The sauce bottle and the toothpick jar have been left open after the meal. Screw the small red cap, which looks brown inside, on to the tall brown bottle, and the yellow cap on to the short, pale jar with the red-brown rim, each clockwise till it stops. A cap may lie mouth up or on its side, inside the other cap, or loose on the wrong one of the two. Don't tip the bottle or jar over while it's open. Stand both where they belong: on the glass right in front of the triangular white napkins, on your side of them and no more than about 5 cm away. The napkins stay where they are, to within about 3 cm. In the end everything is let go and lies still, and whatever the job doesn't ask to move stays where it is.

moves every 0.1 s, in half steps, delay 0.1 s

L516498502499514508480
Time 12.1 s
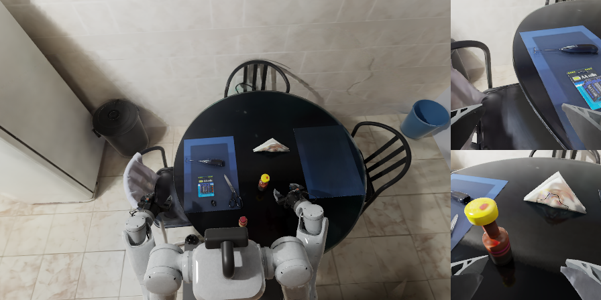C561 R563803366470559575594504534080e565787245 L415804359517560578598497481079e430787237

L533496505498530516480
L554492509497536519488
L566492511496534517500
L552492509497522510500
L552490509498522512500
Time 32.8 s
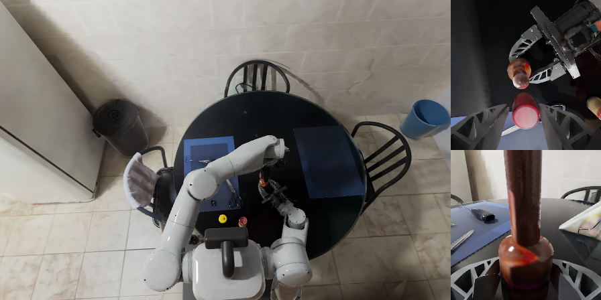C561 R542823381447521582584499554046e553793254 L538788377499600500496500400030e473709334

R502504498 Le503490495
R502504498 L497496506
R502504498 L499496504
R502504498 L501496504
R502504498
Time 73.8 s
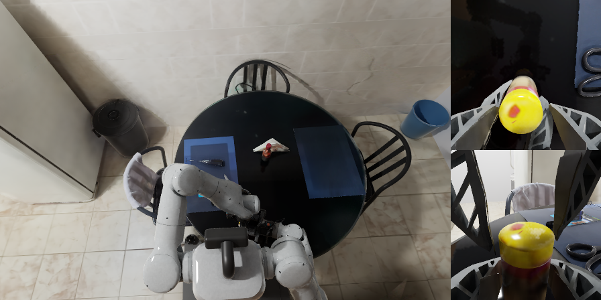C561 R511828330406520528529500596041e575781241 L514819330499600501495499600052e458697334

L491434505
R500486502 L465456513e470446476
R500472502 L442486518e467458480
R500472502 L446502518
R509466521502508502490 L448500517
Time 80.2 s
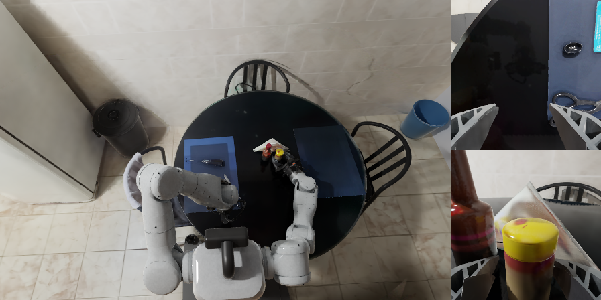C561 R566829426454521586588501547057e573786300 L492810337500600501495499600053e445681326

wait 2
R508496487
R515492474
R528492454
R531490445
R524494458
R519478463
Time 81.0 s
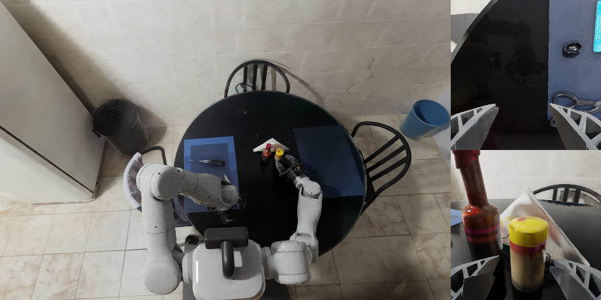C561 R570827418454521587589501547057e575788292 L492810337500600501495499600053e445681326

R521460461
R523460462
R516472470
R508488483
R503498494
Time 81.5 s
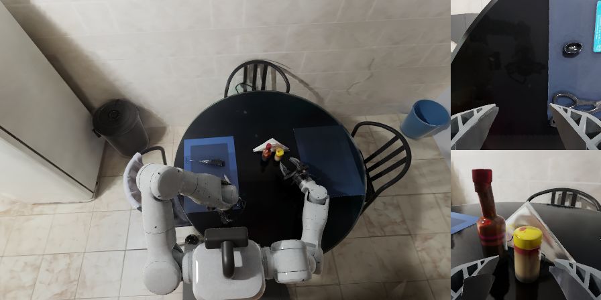C561 R574819411454521587589501547057e578788282 L492810337500600501495499600053e445681326

hold
hold
hold
hold
hold
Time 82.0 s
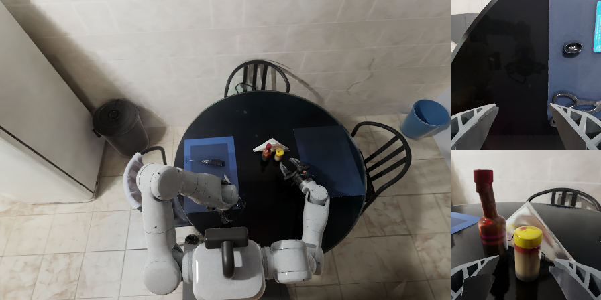C561 R575819410454521586588501547057e578788282 L492810337500600501495499600053e445681326

hold
hold
hold
hold
hold
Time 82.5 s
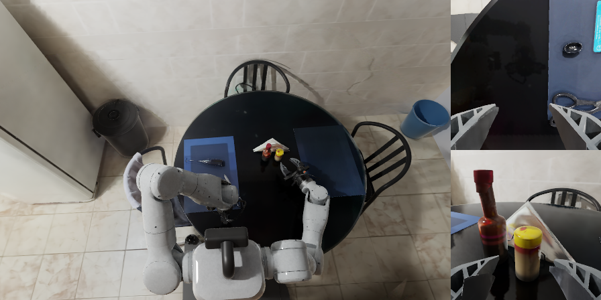C561 R575819410454521586588501547057e578788282 L492810337500600501495499600053e445681326

hold
hold
hold
hold
hold
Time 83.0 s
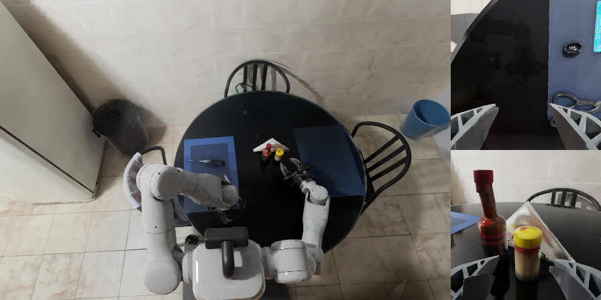C561 R575819410454521586588501547057e578788282 L492810337500600501495499600053e445681326

done
